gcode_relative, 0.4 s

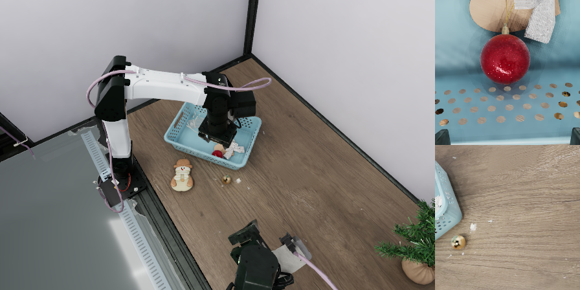R 189 -173 242, 69 40 -60, 10 -88 -46, 94. L 291 159 125, 2 1 -100, 50 -87 0, 59. Camera 29 -214 832, 31 44 -84, 82 -57 0

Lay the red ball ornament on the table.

T2 G91 G1 X9.8 Y12.1 Z-1.2 A-1.5 B3.0 C1.1 S59.8
